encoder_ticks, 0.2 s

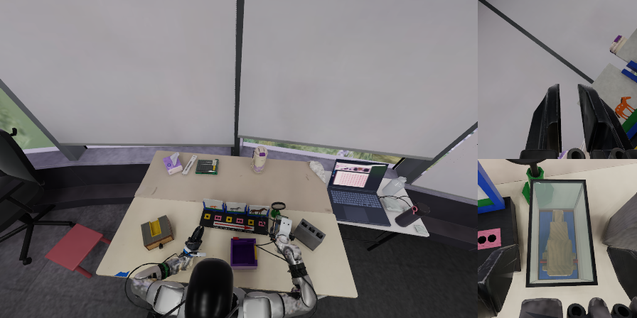R joints -24 -68 6 -9 98 49 -47, 337 -273 87, 70 -15 -70, -21 -98 0, 80. L joints -24 55 -63 -2 22 -6 73, 288 118 142, 76 -35 55, 26 -61 -75, 17. Camera -56 -62 1019, 67 3 -74, 8 -100 3
1779,1278,2114,1940,3167,2607,1518,80,1776,2668,1336,2020,2296,1979,2879,17

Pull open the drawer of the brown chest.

1811,1249,2072,1888,3227,2612,1479,81,1884,2700,1373,1877,2151,2009,2902,25
